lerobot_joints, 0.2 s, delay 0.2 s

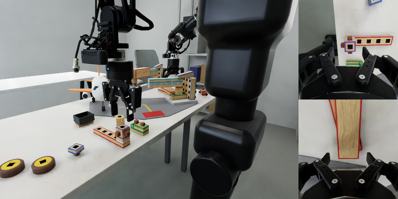R joints 85 -18 -50 39 17 43 -35, 435 -318 75, 0 0 -100, -54 -84 0, 87. L joints -112 29 74 -117 -75 10 5, 227 287 102, 0 0 -100, 100 0 0, 67. Camera -131 587 296, 62 -73 -29, -77 -64 0
{"right_j1.pos": 85.5, "right_j2.pos": -18.4, "right_j3.pos": -50.5, "right_j4.pos": 39.3, "right_j5.pos": 17.3, "right_j6.pos": 42.9, "right_j7.pos": -35.4, "right_grip.pos": 98, "left_j1.pos": -112.4, "left_j2.pos": 29.2, "left_j3.pos": 74.5, "left_j4.pos": -117.0, "left_j5.pos": -74.7, "left_j6.pos": 10.1, "left_j7.pos": 5.0, "left_grip.pos": 76}

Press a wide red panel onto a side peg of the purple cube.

{"right_j1.pos": 80.5, "right_j2.pos": -15.4, "right_j3.pos": -50.6, "right_j4.pos": 33.4, "right_j5.pos": 16.7, "right_j6.pos": 43.6, "right_j7.pos": -33.5, "right_grip.pos": 100, "left_j1.pos": -105.7, "left_j2.pos": 27.3, "left_j3.pos": 72.7, "left_j4.pos": -113.5, "left_j5.pos": -74.8, "left_j6.pos": 9.5, "left_j7.pos": 1.8, "left_grip.pos": 78}
